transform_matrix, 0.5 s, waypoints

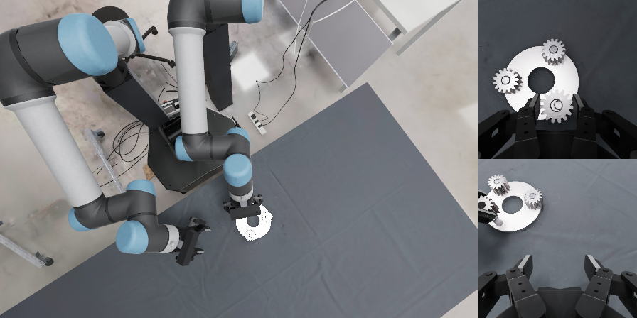R 820 -263 106, 42 32 -85, 62 -79 0, 65. L 819 -91 77, 41 -17 -89, -38 -93 0, 39. Camera 769 -83 926, -14 9 -99, 55 83 0
right matrix: 0.667 0.617 0.418 0.820 0.524 -0.787 0.325 -0.263 0.529 0.002 -0.849 0.106; gripper: 0.065
left matrix: 0.829 -0.378 0.413 0.819 -0.338 -0.926 -0.170 -0.091 0.446 0.002 -0.895 0.077; gripper: 0.039

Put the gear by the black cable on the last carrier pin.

right matrix: 0.668 0.617 0.417 0.820 0.524 -0.787 0.325 -0.263 0.529 0.001 -0.849 0.106
left matrix: 0.828 -0.380 0.412 0.819 -0.340 -0.925 -0.171 -0.095 0.446 0.001 -0.895 0.070; gripper: 0.019
